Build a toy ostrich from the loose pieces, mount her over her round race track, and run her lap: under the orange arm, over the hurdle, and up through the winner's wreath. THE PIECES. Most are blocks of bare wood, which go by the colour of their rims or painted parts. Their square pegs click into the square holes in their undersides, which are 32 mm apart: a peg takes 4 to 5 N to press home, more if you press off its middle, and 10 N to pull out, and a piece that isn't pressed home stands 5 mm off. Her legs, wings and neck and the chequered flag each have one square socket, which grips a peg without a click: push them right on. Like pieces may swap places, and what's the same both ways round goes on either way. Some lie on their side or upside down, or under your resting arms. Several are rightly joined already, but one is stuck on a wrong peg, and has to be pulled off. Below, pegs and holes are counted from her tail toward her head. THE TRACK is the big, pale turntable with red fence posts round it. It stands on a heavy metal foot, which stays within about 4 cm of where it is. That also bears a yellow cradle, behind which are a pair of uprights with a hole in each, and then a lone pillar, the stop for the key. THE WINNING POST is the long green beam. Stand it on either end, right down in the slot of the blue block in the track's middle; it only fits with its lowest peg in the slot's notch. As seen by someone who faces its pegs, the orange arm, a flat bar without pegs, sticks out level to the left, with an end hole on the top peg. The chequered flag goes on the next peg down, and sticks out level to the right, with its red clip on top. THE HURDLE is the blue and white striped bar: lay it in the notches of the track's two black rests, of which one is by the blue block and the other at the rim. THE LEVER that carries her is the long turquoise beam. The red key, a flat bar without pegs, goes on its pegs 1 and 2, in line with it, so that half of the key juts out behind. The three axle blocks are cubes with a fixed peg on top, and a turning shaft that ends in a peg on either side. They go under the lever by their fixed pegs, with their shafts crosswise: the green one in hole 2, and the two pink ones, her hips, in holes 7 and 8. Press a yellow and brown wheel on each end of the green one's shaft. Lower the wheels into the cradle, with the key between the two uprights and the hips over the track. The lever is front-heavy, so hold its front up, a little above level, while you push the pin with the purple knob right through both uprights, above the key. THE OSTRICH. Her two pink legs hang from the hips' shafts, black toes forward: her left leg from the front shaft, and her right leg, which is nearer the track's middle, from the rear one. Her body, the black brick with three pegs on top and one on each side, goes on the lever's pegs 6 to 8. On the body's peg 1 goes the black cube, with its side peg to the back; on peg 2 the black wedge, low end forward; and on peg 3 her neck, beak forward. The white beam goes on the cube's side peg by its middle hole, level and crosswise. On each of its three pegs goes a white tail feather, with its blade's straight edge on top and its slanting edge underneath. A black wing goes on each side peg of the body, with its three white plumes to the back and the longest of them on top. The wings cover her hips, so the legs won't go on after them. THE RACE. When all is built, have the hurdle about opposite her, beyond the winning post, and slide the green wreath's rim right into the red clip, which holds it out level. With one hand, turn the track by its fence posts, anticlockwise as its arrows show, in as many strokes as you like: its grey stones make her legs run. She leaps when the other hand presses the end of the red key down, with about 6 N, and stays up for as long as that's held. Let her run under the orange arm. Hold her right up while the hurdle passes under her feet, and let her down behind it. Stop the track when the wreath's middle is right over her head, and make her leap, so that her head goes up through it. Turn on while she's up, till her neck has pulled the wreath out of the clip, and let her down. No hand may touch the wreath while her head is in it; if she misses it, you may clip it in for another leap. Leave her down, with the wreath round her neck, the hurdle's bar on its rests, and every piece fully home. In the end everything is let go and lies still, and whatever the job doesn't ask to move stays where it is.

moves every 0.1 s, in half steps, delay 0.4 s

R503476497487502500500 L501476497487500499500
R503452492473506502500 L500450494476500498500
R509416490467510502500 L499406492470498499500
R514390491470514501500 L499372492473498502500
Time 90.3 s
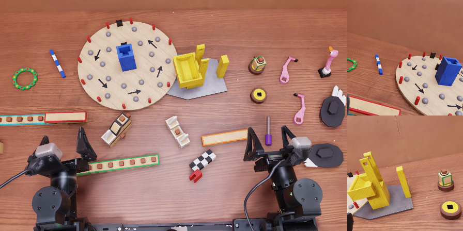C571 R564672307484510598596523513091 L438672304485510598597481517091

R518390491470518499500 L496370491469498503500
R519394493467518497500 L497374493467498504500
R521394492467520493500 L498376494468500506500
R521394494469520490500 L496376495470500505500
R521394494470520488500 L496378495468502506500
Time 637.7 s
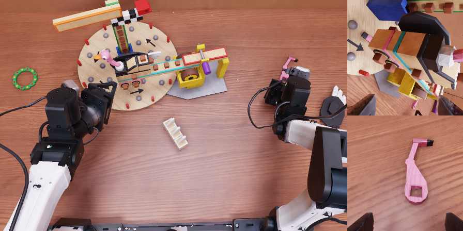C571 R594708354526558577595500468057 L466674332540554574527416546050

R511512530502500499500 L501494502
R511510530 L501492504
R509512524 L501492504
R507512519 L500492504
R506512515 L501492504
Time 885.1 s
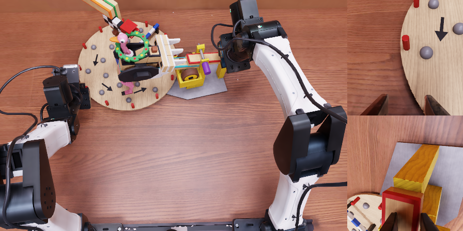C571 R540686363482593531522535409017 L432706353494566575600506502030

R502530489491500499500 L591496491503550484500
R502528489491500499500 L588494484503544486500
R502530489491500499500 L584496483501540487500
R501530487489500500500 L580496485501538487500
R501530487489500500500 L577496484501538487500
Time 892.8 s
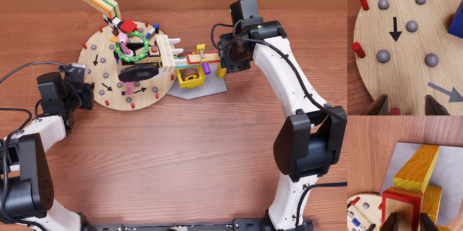C571 R540686363482593531522535409017 L440706353516565574598498480030

R502530489491500499500 L494508502496498501500
R500528489491500499500 L487512505493496503500
R502530489491500499500 L487516505493496503500
R502530489491500499500 L489510511495498504500
R504530488489500500500 L494502517497500503500
R503530486489500500500 L496500518
R502530489491500499500 L496500518499500503500
R502530489491500499500 L497502516499502503500
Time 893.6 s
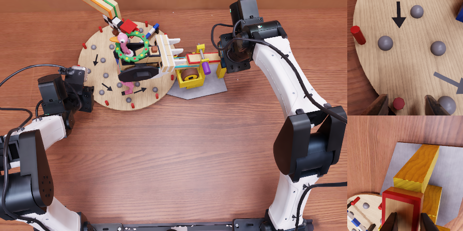C571 R540686363482593531522535409017 L438711351515570570598497483030

R501530487489500500500 L498496518
R501530487489500500500 L500490517
R502530489491500499500 L500486517
R502530489491500499500 L500484517
R501530487489500500500 L500486517
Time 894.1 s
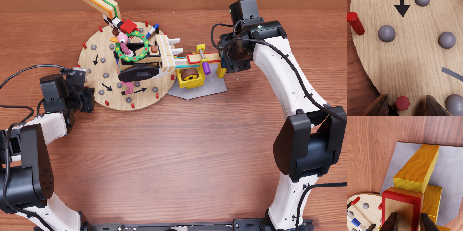C571 R540686363482593531522535409017 L438714351514572568599496483030

R501530487489500500500 L500486517
R502530489491500499500 L500488513
R500530489491500499500 L501492508
R501530487489500500500 L501492508
R503530486489500500500 L501492508
R502530489491500499500 L501492508
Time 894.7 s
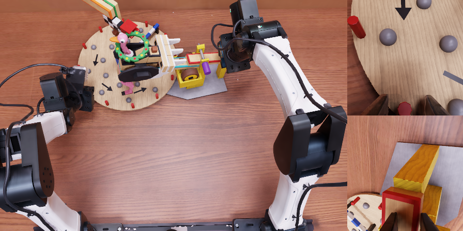C571 R540686363482593531522535409017 L438713352514572568599497483030

R502530489491500499500 L501492508
R501530487489500500500 L501492508
R501530487489500500500 L502494506
R502530489491500499500 L501498504
R502530489491500499500
R501530487489500500500
R501530487489500500500 L501498502501500502495
R502530489491500499500 L501498502501500502495
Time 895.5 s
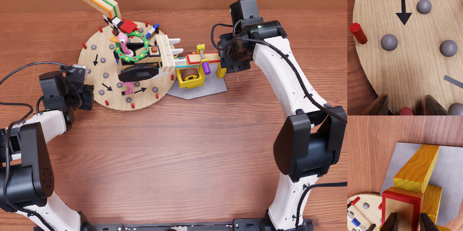C571 R540686363482593531522535409017 L437713353514571569598498482030

R502530489491500499500 L500500500500500500495
R501530487489500500500 L500500500500500500495
R501530487489500500500 L500498500500500500495
R502530489491500499500 L501498502500500500495
R500530489491500499500
R501530487489500500500
R503530486489500500500
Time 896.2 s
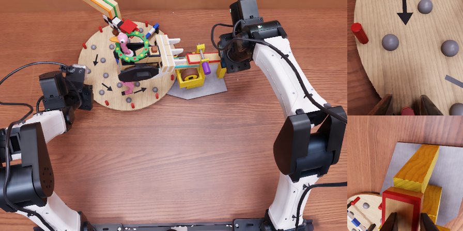C571 R540686363482593531522535409017 L437713353513572569598498483020

R502530489491500499500
R500530489491500499500
R501530487489500500500 L511498494
R503530486489500500500 L520496486
R502530489491500499500 L528492477504500499500
R502530489491500499500 L535488468507500497500
R501530487489500500500 L535486461509498496500
R501530487489500500500 L539488462509500495500
R502530489491500499500 L543490462507500495500
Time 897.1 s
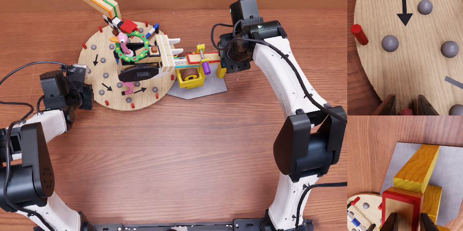C571 R540686363482593531522535409017 L439713353513571569598499482018

R502530489491500499500 L546490463507502495500
R501530487489500500500 L547490465508502493500
R501530487489500500500 L547490467508502493500
R502530489491500499500 L549492466508502493500
R502530489491500499500 L550492468510504492500
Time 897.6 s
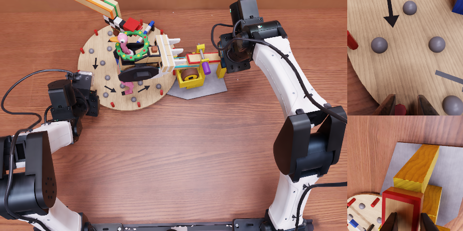C571 R540686363482593531522535409017 L443712348511568573599501484018

R501530487489500500500 L540492474508504493500
R501530487489500498500 L533498475505502492500
R502530489491500499500 L529500474506502493500
R503528490491500499500 L528504472506502493500
R502530489491500499500 L528508472504502494500
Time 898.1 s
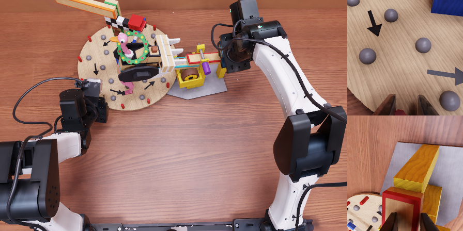C571 R540686363482593531522535409017 L449712345512564576599501483018

R502530489491500499500 L522510474502500493500
R502530489489500500500 L521510481502500493500
R503530486489500500500 L520508486504500494500
R502530489491500499500 L520508486
R502530489491500499500 L516514481
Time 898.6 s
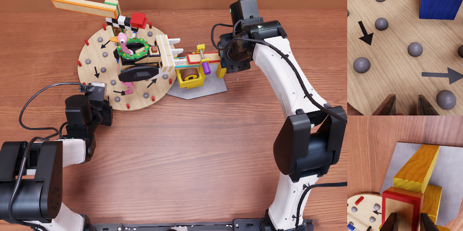C571 R540686363482593531522535409017 L453711344513559580599501483018

R501530487489500500500 L514514480496502495500
R501530487489500500500 L512514481
R502530489491500499500 L512514481
R502530489491500499500 L512514481
R501530487489500500500 L512514481
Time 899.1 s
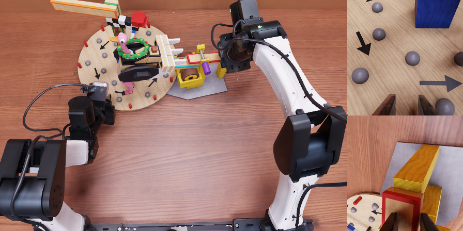C571 R540686363482593531522535409017 L454710345513556582599501484018

R501530487489500500500 L512514481
R502530489491500499500 L512514481
R502530489491500499500 L510510486
R501530487489500500500 L505504492
R501530487489500500500 L504502494
R502530489491500499500 L504502494
R502530489491500499500 L505502496
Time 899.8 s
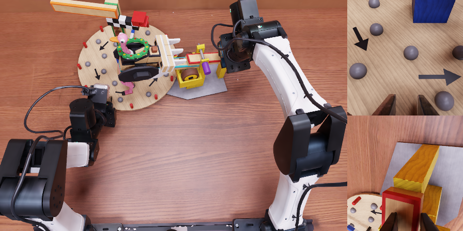C571 R540686363482593531522535409017 L455711343514557581599500484018

R501530487489500500500 L505502496
R501530487489500500500 L505502496
R502530489491500499500 L505502496
R502530489491500499500 L505502496
R501530487489500500500 L503502497
R501530487489500500500 L503502497
R502530489491500499500
R502528489491500499500
R501530487489500500500
R501530487489500500500 L502500499500502500512
R502530489491500499500 L502500499500500500512
R502528489491500499500 L500500500500500500507
R502530489491500499500
R501530487489500500500 L496498501
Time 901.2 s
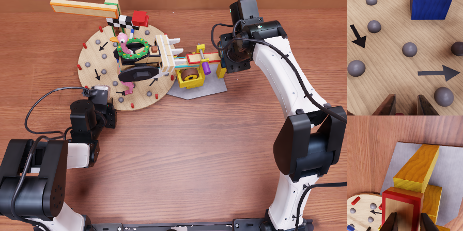C571 R540686363482593531522535409017 L455711342515557581599499483024

R501530487489500500500 L496498501
R502530489491500499500 L491480488
R502530489491500499500 L488462475
R501530487489500500500 L480434463
R501530487489500500500 L474410465511498500500
R502530489491500499500 L470410466511498502500
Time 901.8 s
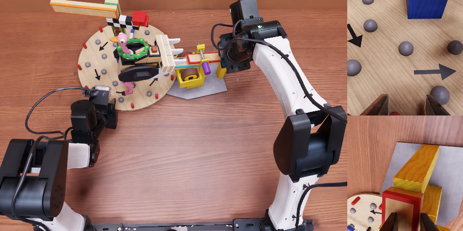C571 R540686363482593531522535409017 L456712340516559579598498482030

R502528489491500499500 L464418462513500500500
R501530487489500500500 L464420460513500500500
R501530487489500500500 L463422458514502497500
R502514493494500500500 L468416465526504490500
R503498497497500499500 L467416470537508484500
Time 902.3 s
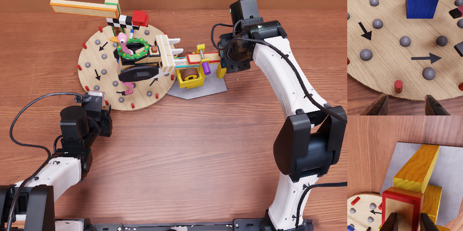C571 R540686363482593531522535409017 L452699330516558580598496483030

R502492495 L473422469540512481500
R500488496 L481422473542518480500
R499486496 L487422471541522484500
R499484496 L488422468542524486500
R499484496 L489420466540528492500
